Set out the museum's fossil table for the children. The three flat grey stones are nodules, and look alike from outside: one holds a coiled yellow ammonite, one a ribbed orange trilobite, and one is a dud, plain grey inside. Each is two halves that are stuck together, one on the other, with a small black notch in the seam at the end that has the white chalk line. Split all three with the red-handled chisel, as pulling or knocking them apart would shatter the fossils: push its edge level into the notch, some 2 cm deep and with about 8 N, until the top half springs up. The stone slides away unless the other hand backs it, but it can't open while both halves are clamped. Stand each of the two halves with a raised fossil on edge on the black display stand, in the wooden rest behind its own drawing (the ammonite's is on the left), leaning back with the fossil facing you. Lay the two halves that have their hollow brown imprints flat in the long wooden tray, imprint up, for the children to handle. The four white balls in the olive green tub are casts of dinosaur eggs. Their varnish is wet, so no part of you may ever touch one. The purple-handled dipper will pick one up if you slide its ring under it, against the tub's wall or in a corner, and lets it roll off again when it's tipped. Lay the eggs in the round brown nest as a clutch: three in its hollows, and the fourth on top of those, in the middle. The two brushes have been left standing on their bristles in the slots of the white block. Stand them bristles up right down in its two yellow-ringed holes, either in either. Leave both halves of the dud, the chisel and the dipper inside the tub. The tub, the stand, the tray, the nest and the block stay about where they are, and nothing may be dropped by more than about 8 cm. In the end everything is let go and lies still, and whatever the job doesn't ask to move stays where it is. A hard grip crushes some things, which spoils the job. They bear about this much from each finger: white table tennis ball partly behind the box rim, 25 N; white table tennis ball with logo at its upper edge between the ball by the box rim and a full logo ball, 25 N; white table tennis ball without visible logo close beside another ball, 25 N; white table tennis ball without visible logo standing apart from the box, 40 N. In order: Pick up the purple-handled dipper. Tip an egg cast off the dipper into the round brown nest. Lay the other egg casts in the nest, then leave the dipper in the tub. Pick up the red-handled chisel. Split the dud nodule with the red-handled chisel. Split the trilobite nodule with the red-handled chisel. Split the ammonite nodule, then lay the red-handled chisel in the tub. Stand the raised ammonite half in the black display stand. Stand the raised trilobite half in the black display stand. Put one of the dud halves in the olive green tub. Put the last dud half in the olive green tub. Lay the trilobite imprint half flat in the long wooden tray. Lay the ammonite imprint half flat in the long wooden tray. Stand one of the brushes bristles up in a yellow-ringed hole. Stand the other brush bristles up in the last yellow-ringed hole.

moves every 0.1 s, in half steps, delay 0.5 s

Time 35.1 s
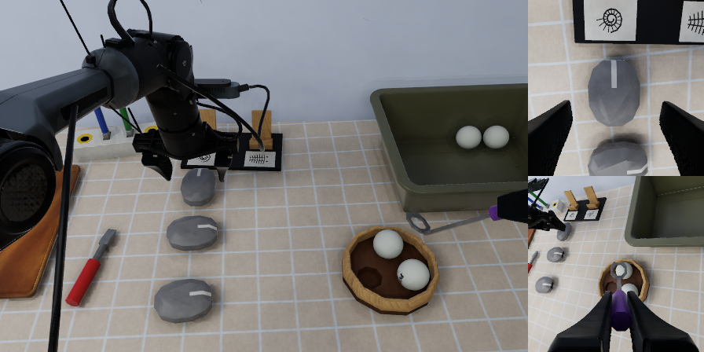C546 R560584327459570558591536522014 L470622369503598518600498493076

R562552606510516472490
R546560582508512479490
R536558568508508485490
R524538549507506490490
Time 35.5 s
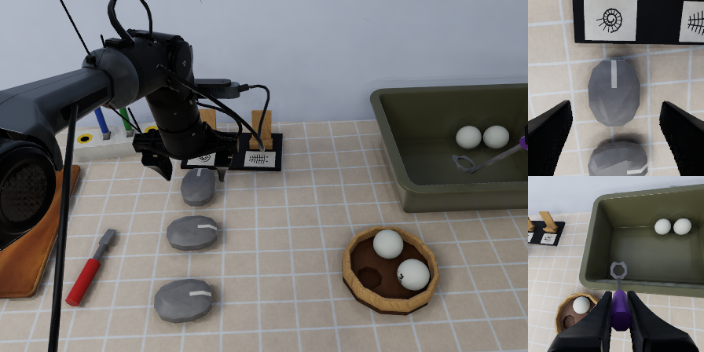C546 R574582348480575563598515513014 L470622369503598518600498493076

R516522537509504495490
R510504526509504498490
R508496520509502498490
R505494517507502499490
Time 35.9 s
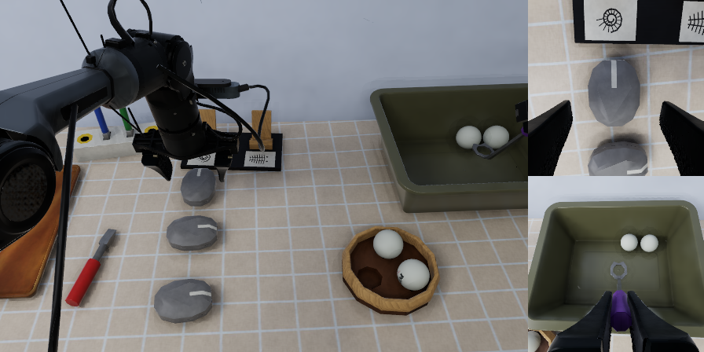C546 R582593361494577564600502507014 L470622369503598518600498493076

R505494514
R504496513
R504496513
R502496511
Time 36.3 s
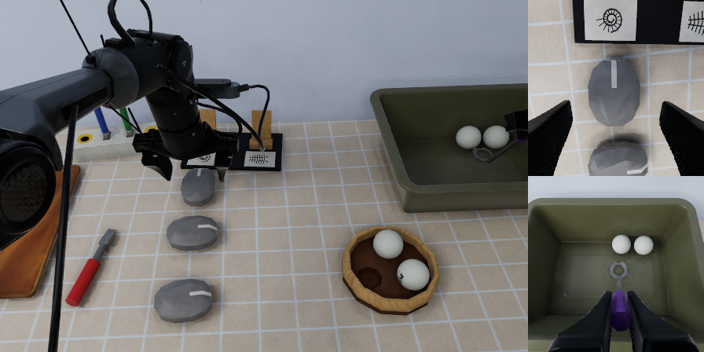C546 R584597364497576565600499506014 L470622369503598518600498493076

R501496507
R500496503
hold
hold
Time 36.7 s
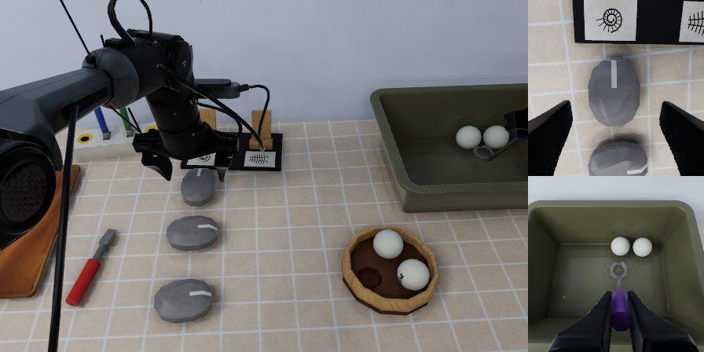C546 R584597365497575566600499505014 L470622369503598518600498493076

hold
R498522507
R499546514
R501556521
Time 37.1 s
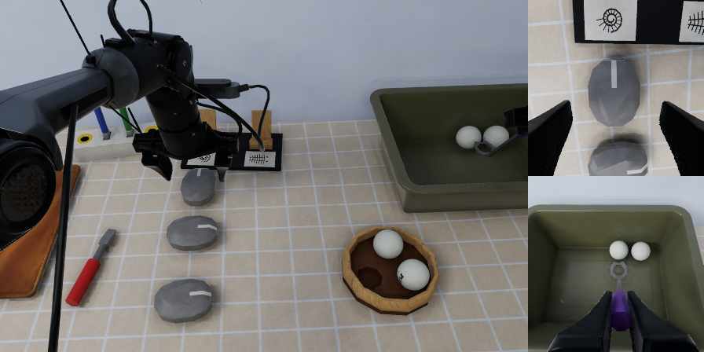C546 R584596366498574567600498505014 L470622369503598518600498493076

R501558521
R498542524
R497524530
R497506535
R500498535
R499502528
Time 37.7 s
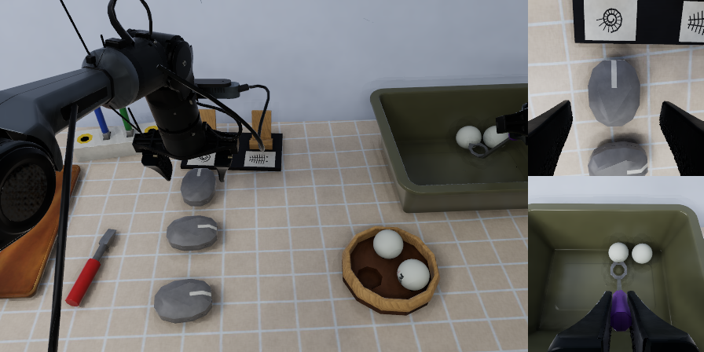C546 R584603369498574568600499505014 L470622369503598518600498493076

R499504520
R498508510
R497508506
R497508500
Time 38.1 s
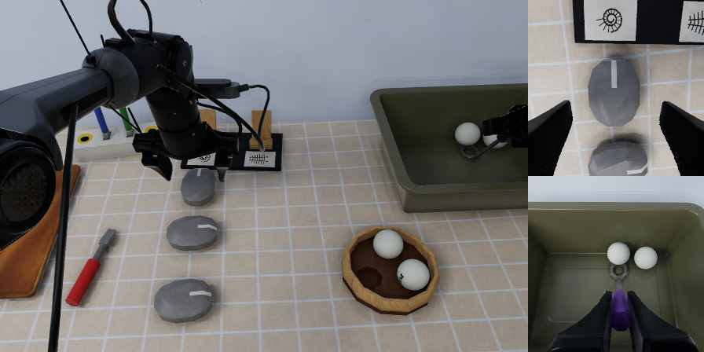C546 R584605375498573568600498505014 L470622369503598518600498493076

R497506494
R495486477503498503490
R494464462510496502490
R473434430510486502490
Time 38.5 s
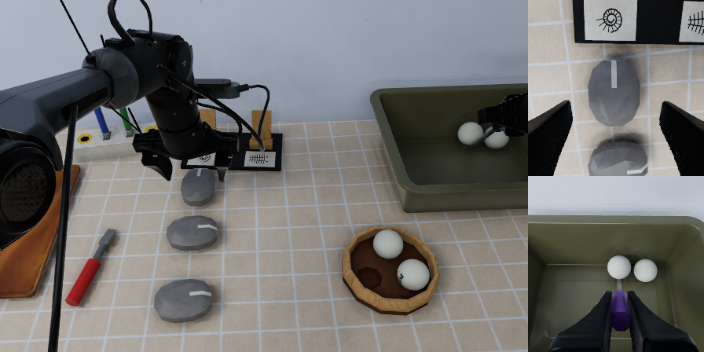C546 R584605379498573569600498505014 L470622369503598518600498493076

R458410411508478500490
R445404393504472499490
R434412381499466499490
R424434371494462500490
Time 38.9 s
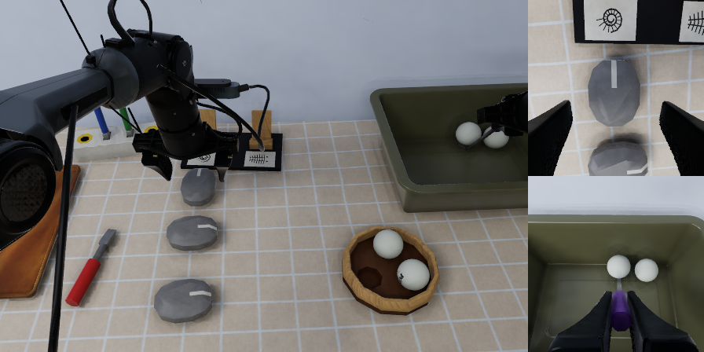C546 R583604377496573569600499507014 L470622369503598518600498493076

R418454364494458500490
R414478357494456500490
R409492352494456500490
R408510356496456501490
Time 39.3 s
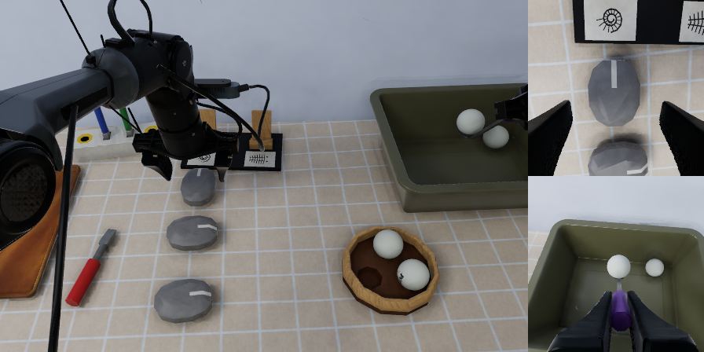C546 R576587363487568572598498519014 L470622369503598518600498493076

R409522361496456501490
R421530379496462501490
R433532396496466501490
R453528426496476501490
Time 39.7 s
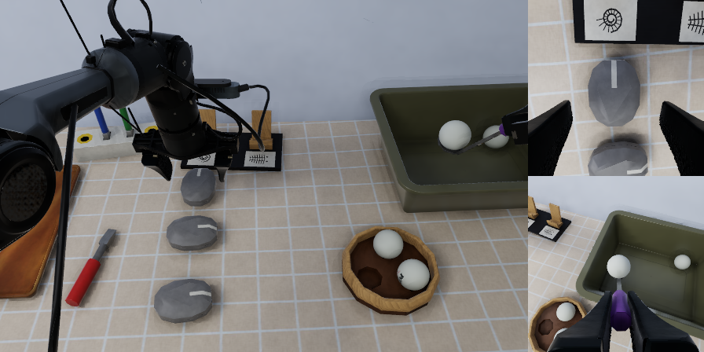C546 R562579341472568567591498541014 L470622369503598518600498493076

R467522446496484501490
R483514467496492501490
R492510480
R496508487
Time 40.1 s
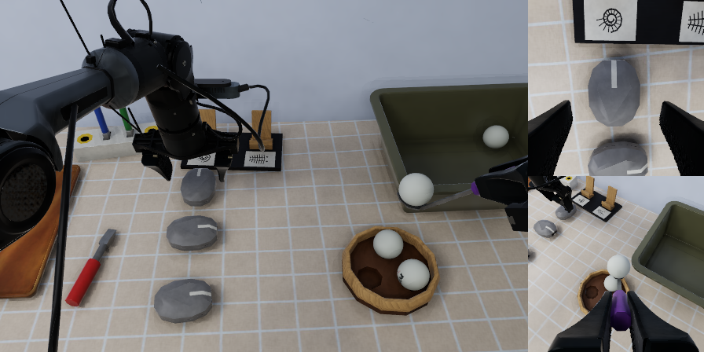C546 R548582321458569559580497560014 L470622369503598518600498493076

R498508489
R500508489
R502508490
R500506492
